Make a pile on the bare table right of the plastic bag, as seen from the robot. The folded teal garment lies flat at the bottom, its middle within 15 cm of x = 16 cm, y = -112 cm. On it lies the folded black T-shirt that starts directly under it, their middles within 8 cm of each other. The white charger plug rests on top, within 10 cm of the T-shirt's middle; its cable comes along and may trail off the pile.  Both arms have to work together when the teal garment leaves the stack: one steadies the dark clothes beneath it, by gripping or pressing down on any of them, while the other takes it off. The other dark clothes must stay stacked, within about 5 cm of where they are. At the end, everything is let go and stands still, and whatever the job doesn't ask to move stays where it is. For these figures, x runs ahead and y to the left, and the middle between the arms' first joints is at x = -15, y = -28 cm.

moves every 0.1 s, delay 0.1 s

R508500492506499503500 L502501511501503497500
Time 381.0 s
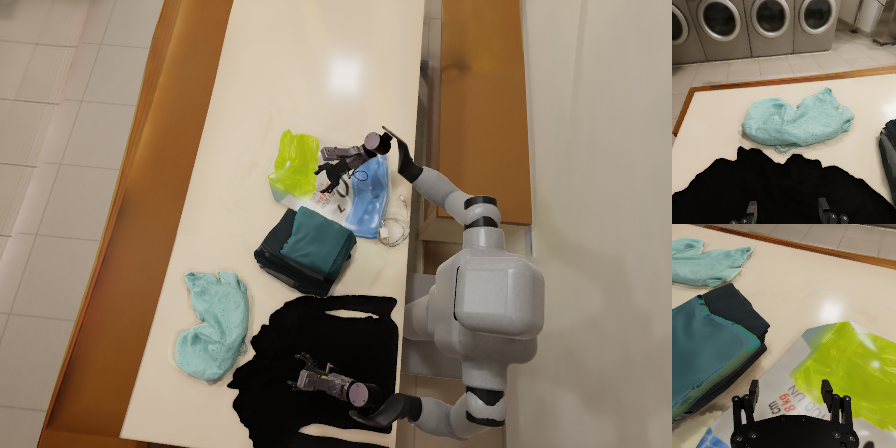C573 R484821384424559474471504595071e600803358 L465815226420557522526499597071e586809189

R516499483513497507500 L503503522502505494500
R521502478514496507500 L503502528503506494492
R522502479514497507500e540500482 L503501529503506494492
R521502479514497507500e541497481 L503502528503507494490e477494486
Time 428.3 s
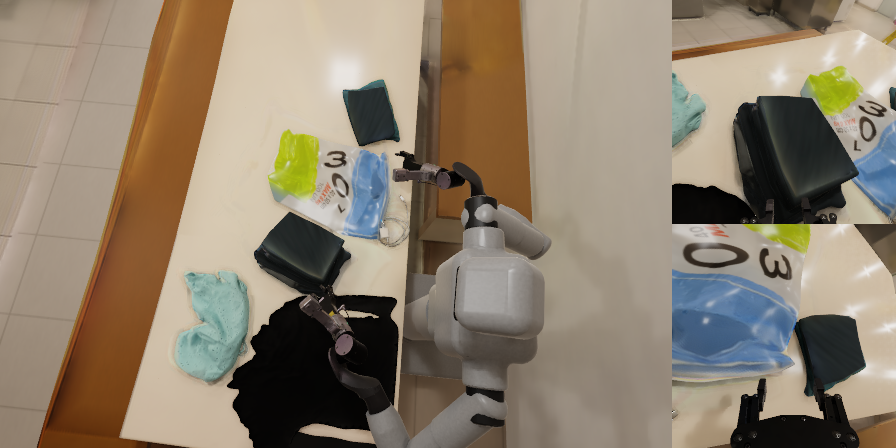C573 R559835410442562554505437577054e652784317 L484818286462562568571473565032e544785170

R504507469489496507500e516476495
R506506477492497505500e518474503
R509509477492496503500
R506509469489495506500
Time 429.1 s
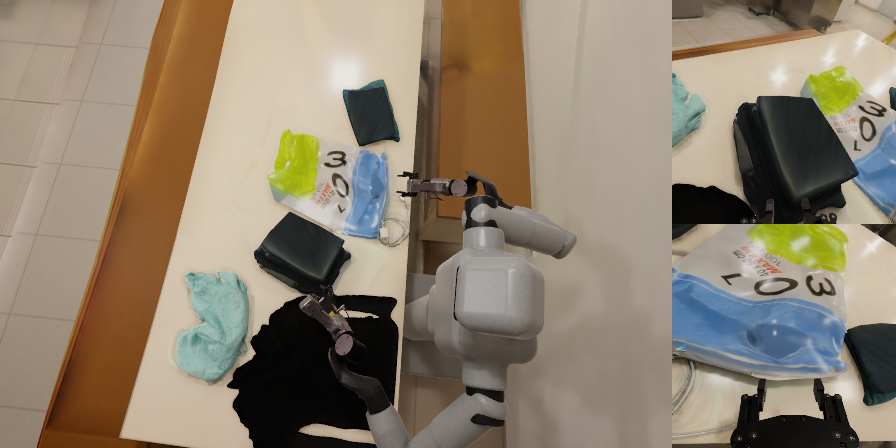C573 R561839388427561530505461592054e661769315 L484818286462562568571473565032e544785170

R508508478492498503500e509481508
R505508469489496506500e510477512
R507510475492496503500
R506509476492497503500
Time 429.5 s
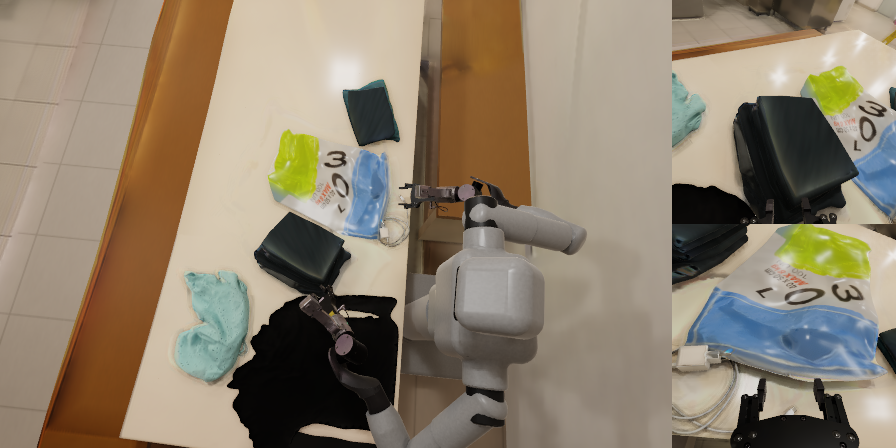C573 R562842377421558519503473596054e664763317 L484818286462562568571473565032e544785170

R504508469490496506500e504489509
R505509476492497504500e505488513
R503512475493497501500
R499511471492497501500
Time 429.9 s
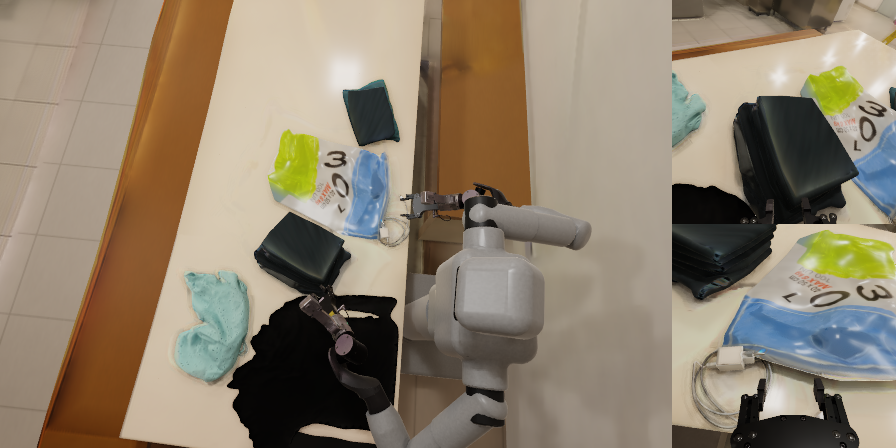C573 R563845366416554508500485599054e665760319 L484818286462562568571473565032e544785170

R498511471492497502500e501497509
R499506485496499501500e502495513
R500506487498498499500
R499506485497498500500
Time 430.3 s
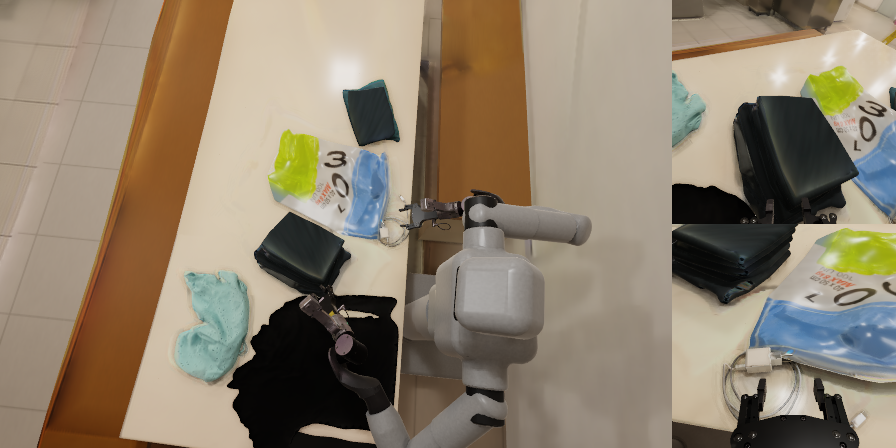C573 R562848357415553501497493600054e665759322 L484818286462562568571473565032e544785170

R498506485497499500500
R498506488498499500500e500498510
R499504491498499500500e501497512
R500504492
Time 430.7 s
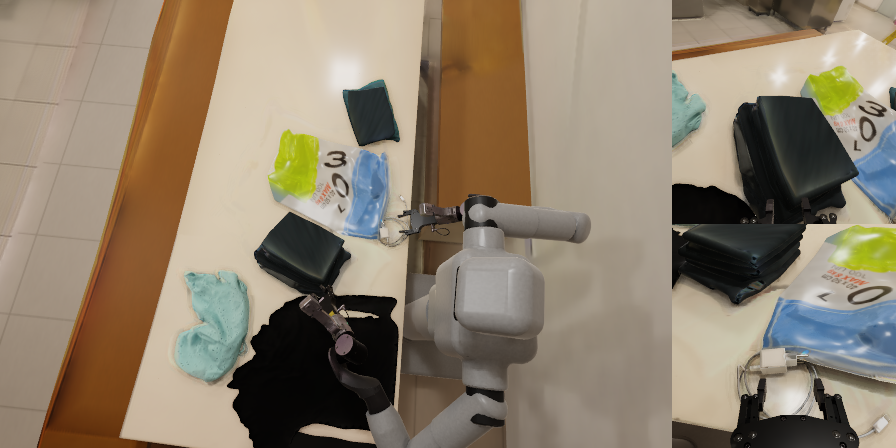C573 R561850352415552498496497600054e665759323 L484818286462562568571473565032e544785170

R500504494498499500500
R500503494
R499503494
R499503494499499500500e500498509
